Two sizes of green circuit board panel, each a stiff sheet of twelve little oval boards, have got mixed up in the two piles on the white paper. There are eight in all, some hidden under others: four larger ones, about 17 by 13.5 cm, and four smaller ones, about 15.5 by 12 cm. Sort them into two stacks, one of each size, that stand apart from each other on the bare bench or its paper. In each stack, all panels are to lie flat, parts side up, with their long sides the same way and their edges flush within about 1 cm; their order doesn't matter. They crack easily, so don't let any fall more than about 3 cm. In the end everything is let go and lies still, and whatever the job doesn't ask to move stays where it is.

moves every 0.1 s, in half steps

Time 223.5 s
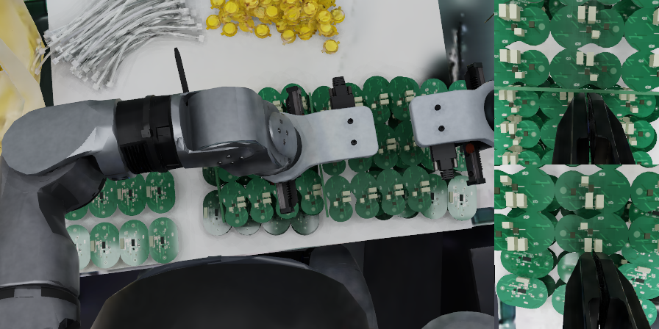C581 R549669285458591495487500599000e579602250 L519669280539592506517500401000e462618271

R460504495 L472500494
R460502495 L474500494
R460502497 L472500494
R468502496 L480500497
R466502496 L480502497
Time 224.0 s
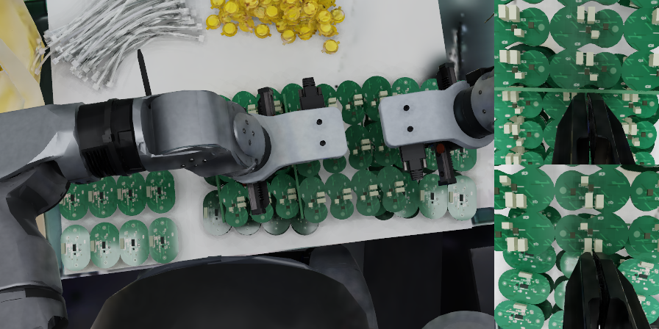C581 R543669285459591494487500599000e578603252 L513669279540592506516499401000e455617270

R464502497 L478502496
R458500497 L472502496
R458500495 L470502496
R460500495 L472502496
R458500497 L472502496
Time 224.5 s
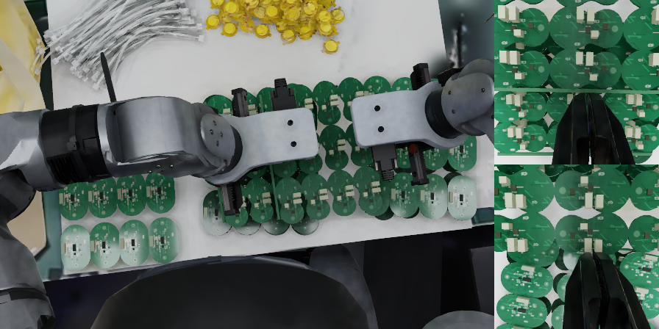C581 R536669285459591494487500599000e577605254 L506669279540591506517499401000e449616268

R458500497 L470502496
R466500496 L478502496
R466500496 L480502497
R464500497 L476504498
R458500497 L470504498
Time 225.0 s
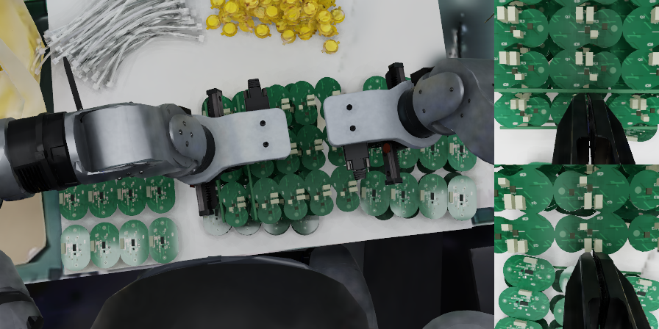C581 R529669285459591494487500599000e575606257 L499669279540591506517499401000e443614266

R458500495 L470502496
R458500495 L470502496
R460500497 L472502496
R462500497 L474504498
R466498496 L478504496
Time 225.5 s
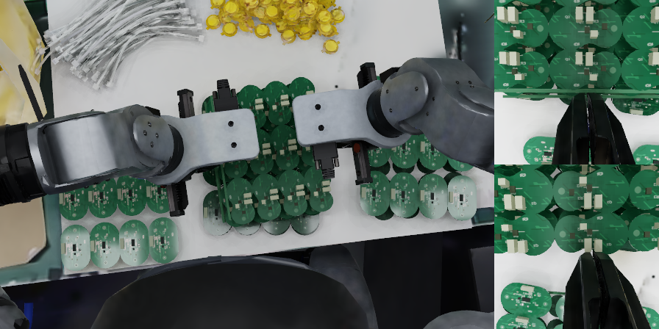C581 R522669285459591494487501599000e572609261 L492669279540591506517499401000e437612262

R476500496 L488504497
R486502497e494514502 L498506496
R490502497e496514500 L502506498
R490502501 L502506498
R492500503504496502500 L502508500
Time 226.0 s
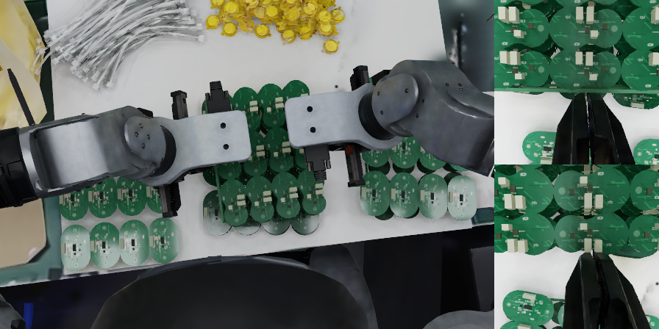C581 R521670285459591493488502599000e571611261 L491670278540591505516499401000e436612261

R492504501502496502500 L500510498
R494506502502494502500 L498510500
R496508504504494502500 L496512500
R498508502504494502500 L494510498
R500506500 L490508497
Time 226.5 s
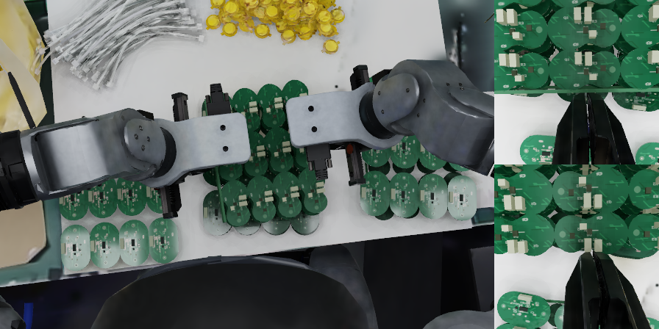C581 R521671285458591493487501599000e571611261 L491671278542591505516499401000e436612261

R504506500 L488506497
R506506500 L486506497
R510506501 L486506495
R512504503 L482506495
R512504503 L482506495
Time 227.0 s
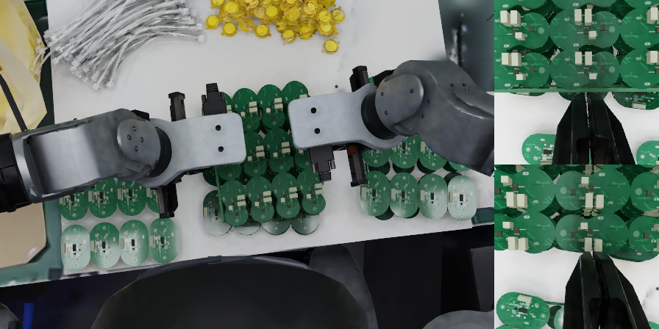C581 R521671285456589492485501599000e572611261 L491670278544590506515499401000e435611260

R512502503 L482506497498498506500
R514482503 L480486499498498506500
R516462505 L478466502498498506500
R512466505 L480472501496496506500
R506484504 L486492495494496506500
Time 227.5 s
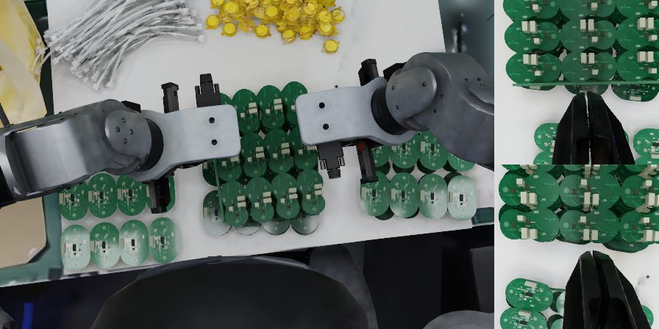C581 R522666285457590492484501599000e573608260 L490665279544590506514500401000e433608259

R504498502 L486508495496496506500
R506500504 L486508497498498506500
R506500506 L486508499498498506500
R506500506 L486508499498496506500
R506502506 L486508499498496506500
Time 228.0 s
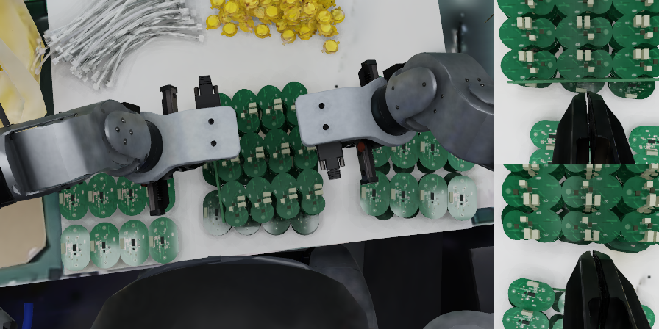C581 R523666285457590492484501599000e573608260 L489665278543590505514499401000e433608259

R506502504 L490506499
R504500504 L494504500
L496504500
hold
hold
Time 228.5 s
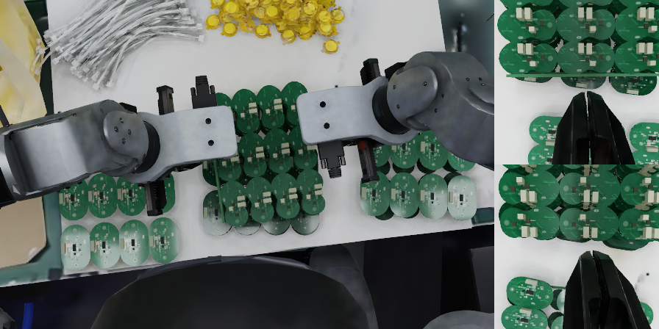C581 R523666285458590493485501599000e573608260 L488666278541591505516498401000e434608260

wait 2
R512500499500504500500 L512500501500502500500
R524500500 L522500504
R530502498498504500500 L530500504500504500500
R528502496498502502500 L532498506500504498500
R530502496498504502500 L533496508502504498500
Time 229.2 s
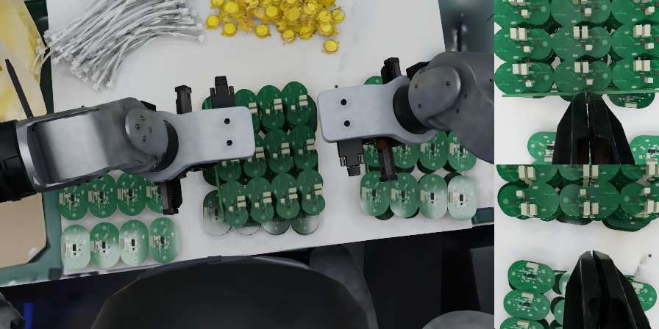C581 R529666286458591495488500599000e575606257 L493666278541591503513497401000e437610263

R532502496 L533496510502504498500
R530502496500504502500 L533496508
R530502496 L531498510502504500500
R520502495 L522496508
R518502497498502502500 L522496508
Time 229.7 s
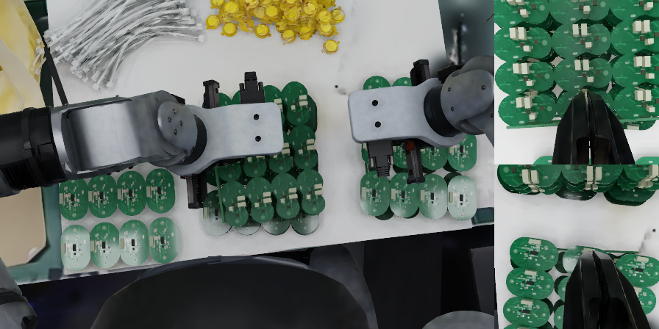C581 R535666285458591496490500600000e578604253 L499666280542591502510498401000e442611266

R524502496498504502500 L524498506502504500500
R532504496 L532496506
R534502496498506502500 L533496510502504498500
R532502496 L531498508500504500500
R532502496498506502500 L531498508
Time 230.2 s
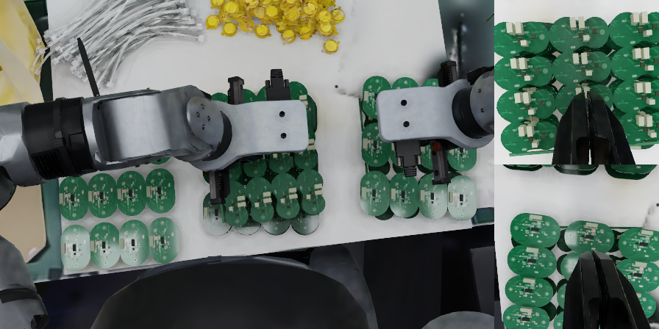C581 R542667285458591497493500600000e579602250 L505667280542591501508498400000e448612269

R532502494 L531498508502504500500
R532502494498506502500 L531498508502506500500
R520502495 L522496508
R520502495 L521496510
R524502496498504502500 L528496508502504498500
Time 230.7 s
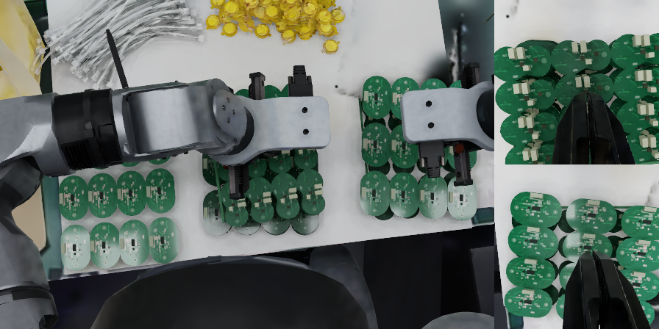C581 R548667285458591498495500600000e580601248 L510667281541591499505497400000e453612271

R532502494498506502500 L533496508
R534502496498508502500 L533496510504504500500
R534502494498508502500 L533496510504506500500
R534502494498506502500 L533496510502506500500
R534502494498506502500 L531498510
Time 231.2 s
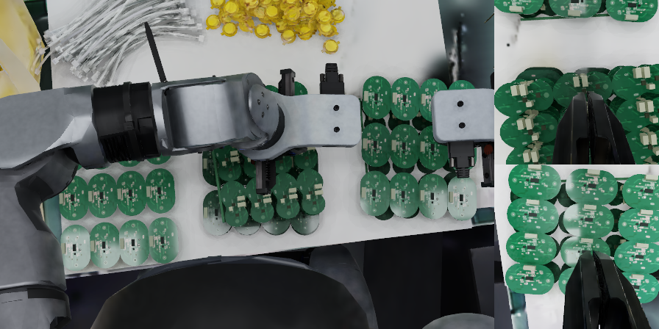C581 R555667285458591500498499600000e580600246 L517667282541591498502497400000e460612273

R534504494498506502500 L533496510502504498500
R525504494496506502500 L524496508
R525504494496506502500 L521494510
R525504492496506502500 L522496508504504498500
R527504492496506502500 L526494508504506498500
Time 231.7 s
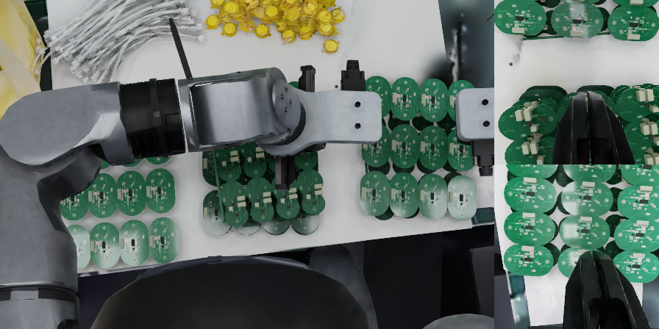C581 R560667285458591501500499600000e581600246 L522667283542591497500497400000e464612273

R525504492496506502500 L526496508502506498500
R523504492498506502500 L524494508
R521504491498506502500 L522496506
R519504491498506502500 L518496505
R521504493496506502500 L518496505504504500500
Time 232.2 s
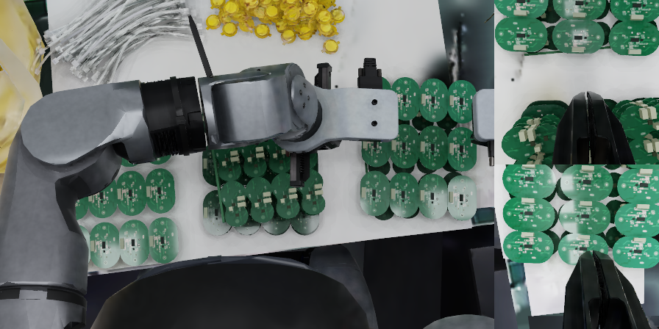C581 R564667285457590502502499600000e581600245 L526668284542591496498497400000e468612273

R519504491496506502500 L516494507
R517504493496506500500 L516494505
R513504491 L514494505
R515504493 L514494503
R513506493 L514494505
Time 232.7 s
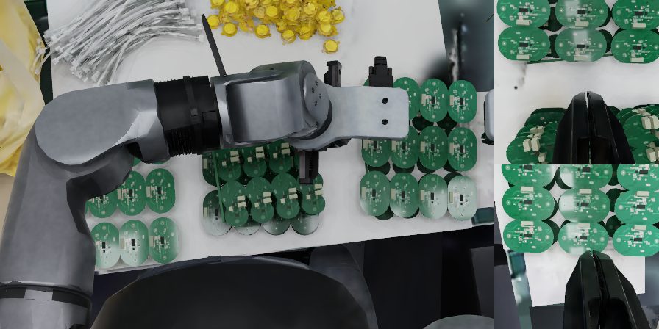C581 R567666285458591502503499600000e581600245 L528667284541591496498497400000e471612273

R513506493496504502500 L514496505502504498500
R511506491496504502500 L514496505
R511506491498506502500 L512496505
R511504491498506502500 L514494503
R513504493498504502500 L514494503
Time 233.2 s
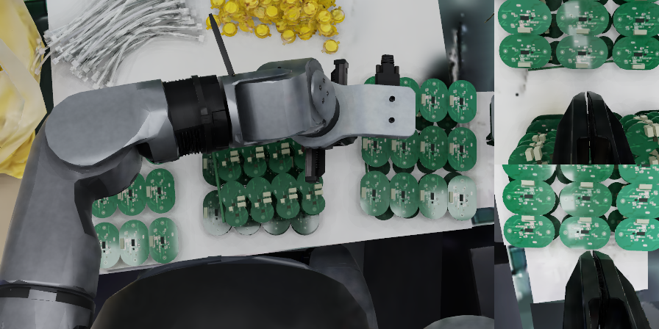C581 R568667285457590502504499600000e581601245 L530668284542591496497497400000e473612273

R514504495 L514494503504504500500
R515504493496504502500 L512494505
R511504491496504502500 L512494505
R509504493498506502500 L508496503
R505504492 L506496502
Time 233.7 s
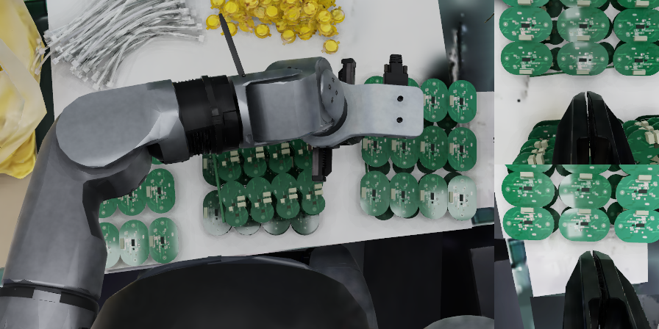C581 R570667285457590502504499600000e581602246 L531668285541591496496497400000e474611273

R504504494 L506496502
R504504494 L504496502
R505504492 L504496502
R504502494 L504496502
R502502496 L504496500
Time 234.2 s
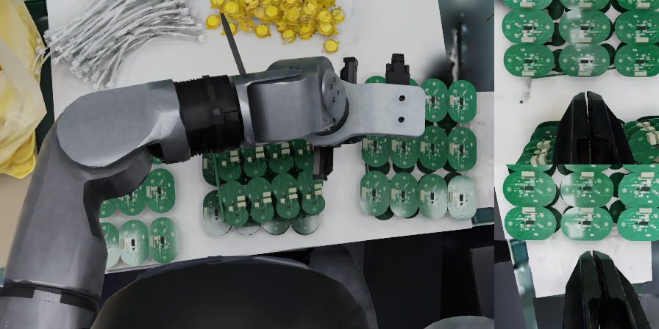C581 R570667284457590502506500600000e581602245 L531667285541591497495498400000e475611273

hold
hold
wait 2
R500512500 L500512500
R500524500 L500524500
R498534500 L500534500
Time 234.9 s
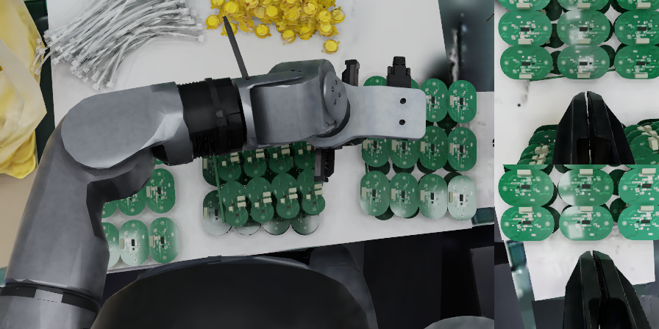C581 R570669285456590503507500600000e581603246 L532669285542591496495498400000e475612273

R498536498 L498536500
R500536498 L500536500
R500536498 L500538500
R500526498 L498528500
R498524498 L500524500
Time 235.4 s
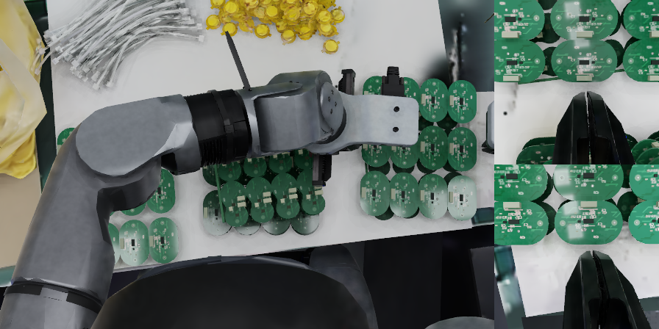C581 R570676285456590503507500600000e580608247 L532676285542591496495498400000e476616271

R496526498 L502524500
R490522497 L504520500
R490512495 L508512497
R484504497 L514504497
R480502497 L518502497
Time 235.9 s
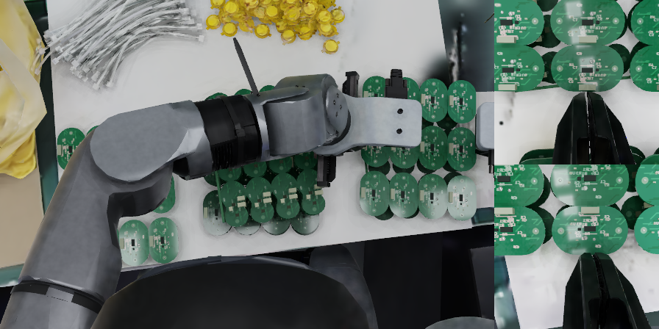C581 R569679284457590504508500600000e580609248 L534678285541591497496499400000e478617270

R486502497 L512500497
R486500499 L510498497
R486492501500494502500 L508488495
R486484501500494502500 L508480495
R486466501500494502500 L511462493
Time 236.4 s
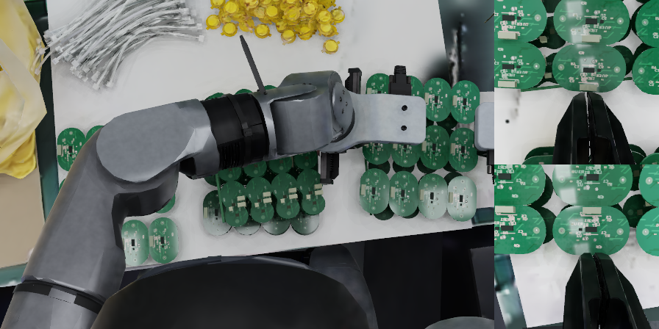C581 R569677284459591503508501600000e580607247 L534676286540592498496500400000e479616271

R488452503 L511450493
R486442505502496506500 L509442491
R483440507502496506500 L507442490
R483460507502496506500 L507462490
R483480507 L507482490
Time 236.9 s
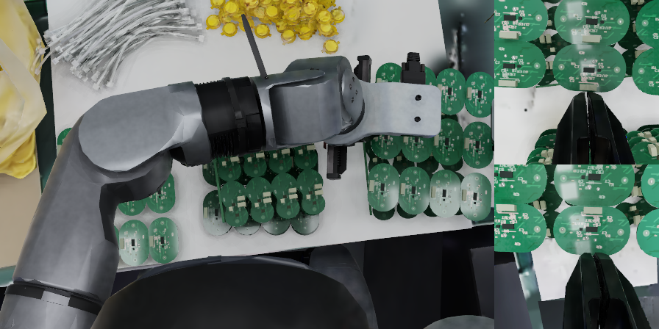C581 R569668283459591501508502600000e581600245 L534667286540592498496500400000e478610272

R483494507504498504500 L507494492
R485494507504498504500 L509494493
R485494507504496504500 L509494493
R485496507504496504500 L511496493498502496500
R487496507504496504500 L510496495
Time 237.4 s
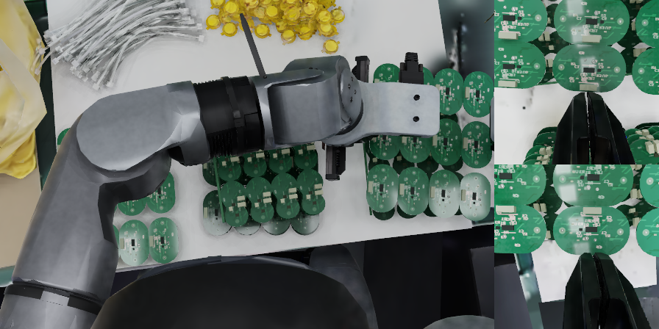C581 R569667284459591502508502600000e581600245 L534667285539592498496499400000e478610272

R490496505 L508496497
R490496505 L508496497
R490498503 L508496497
R478498502 L496496494
R466498500 L485496491
R458498497 L477498486
R458498497500496502500 L477498484498502496500
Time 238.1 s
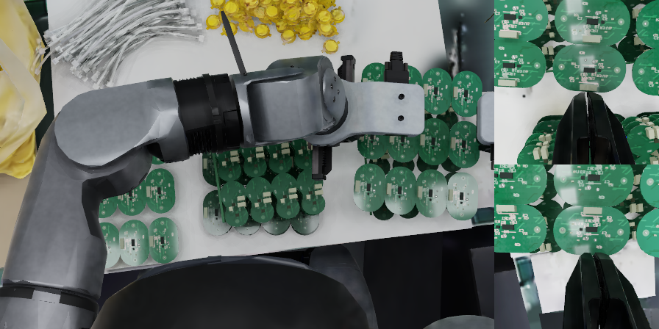C581 R564667283458591502508501600000e581599244 L530666285540592498497499400000e474610273

R458498497 L477498484
R458498497500494502500 L477498484498500496500
R458498497502494502500 L477498484
R464498497502494502500 L483498485
R464498497502494500500 L483498485
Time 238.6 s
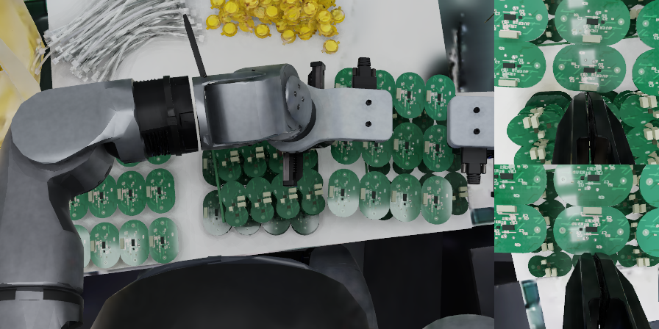C581 R558667282458591501506502600000e581598245 L523667284540592498498499400000e466611274

R462496497502494500500 L481496487
R458496497502494502500 L479496486498500496500
R458498497502494502500 L477498484
R458498497502494502500 L477498484
R454498497502494502500 L477498486
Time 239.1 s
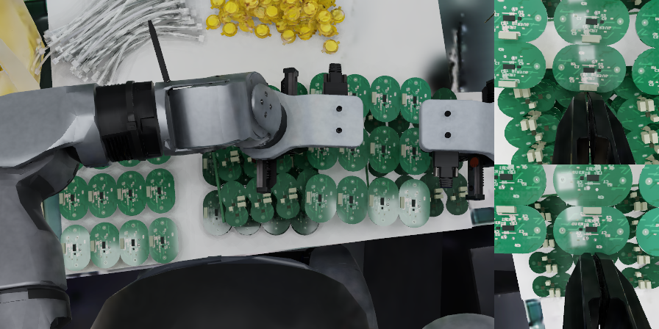C581 R551667282458591501505502600000e581598245 L516667282540591499500499400000e459612273

R456498497 L477498486
R462498495 L483498489500500498500
R462498495 L483498487
R460498495 L479498486
R454496497502494504500 L475498488
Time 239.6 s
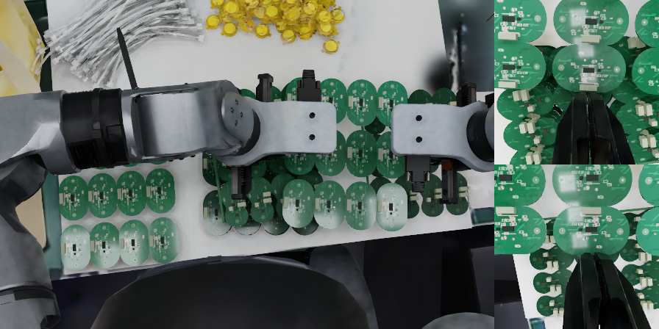C581 R544667281459591500504501600000e580599247 L510666281540592500501499400000e453611271

R454496497502494502500 L475498488498500496500
R454496495502494502500 L475498486
R454498493500494502500 L475498486
R454498493500494504500 L477498486
R462498495502494504500 L483500489
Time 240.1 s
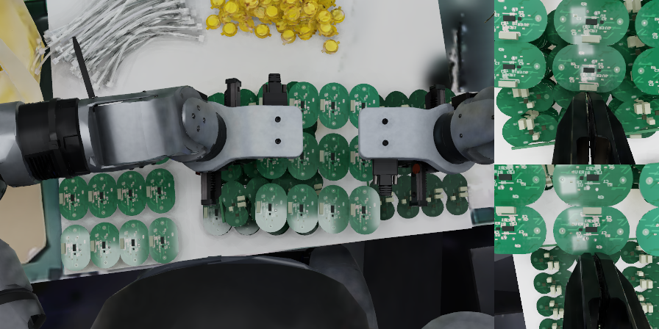C581 R537667280459591499502502600000e579601250 L502666279540592500503499400000e446610268

R462496495502494502500 L483500489500502498500
R460496495502494502500 L481500489
R454496495502494504500 L475500486498500498500
R454496493502494504500 L477500486
R454496495502494502500 L477500488
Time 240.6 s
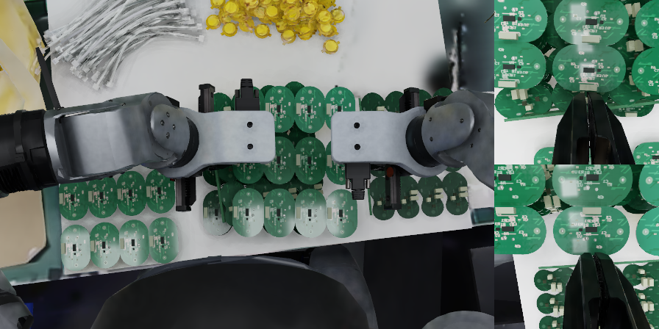C581 R530667279459591499501502600000e578604253 L496666278540592500504498400000e440609265

R454496493502494502500 L477502488500502496500
R454496493502494504500 L477502488
R462494493502494504500 L483500489
R460494495502494504500 L483500489
R458494495502494502500e483526519 L481500487500502496500
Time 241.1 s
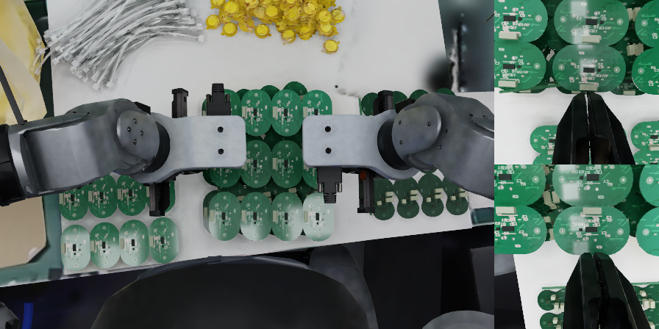C581 R524667278459591498500502600000e575607257 L489666277540592501505499400000e435607261

R454496495502494502500e480528521 L475502486
R456494497504494504500 L477500486
R456494497504494504500 L479500488498502496500
R456492495504494504500 L477502486
R456492495504494502500 L475502486
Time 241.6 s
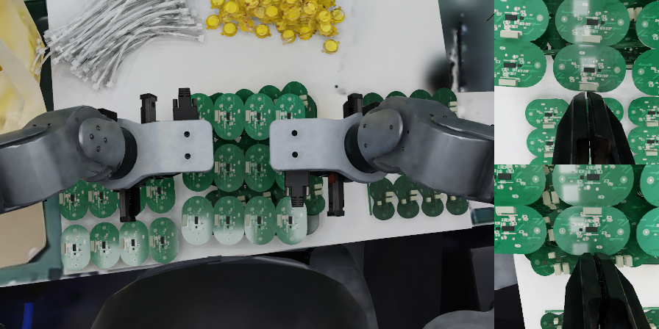C581 R517667277460592498499502600000e571612261 L482666276540592502507499400000e430605255

R460492495504494504500 L483502487
R462494497504494504500 L483502487
R458494495504494504500 L481502485498502496500
R452492497504494504500 L473502484
R454492497504494504500 L475502484
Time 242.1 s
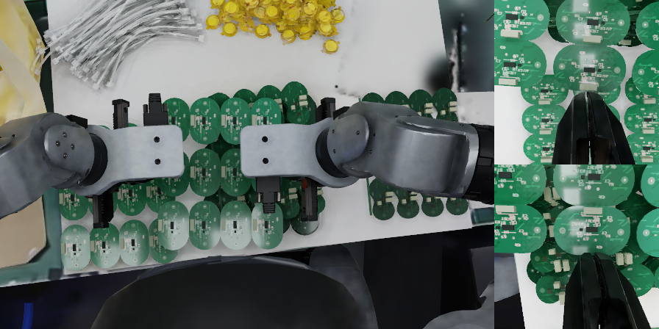C581 R510668276460592497498502600000e565616265 L475666274540591502508499400000e426603249

R454492497504494504500 L475502486500502498500
R454492497504494504500 L475504486
R454492497502494504500 L475504486
R462492499502496504500 L483504487
R460492499504496506500 L481504487
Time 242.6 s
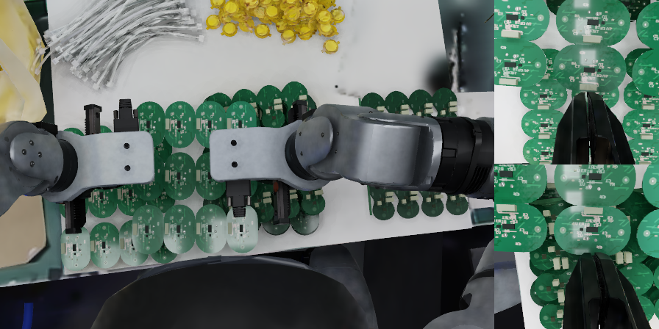C581 R504668275461592496496503600000e559619269 L469666273540592503509500400000e424600244

R456492499504494506500 L477504486496502496500
R450490496504494506500 L473504484
R452490499504494504500 L473504486498500498500
R452492497504494504500 L473504484
R452490499506494506500e465494518 L473504484
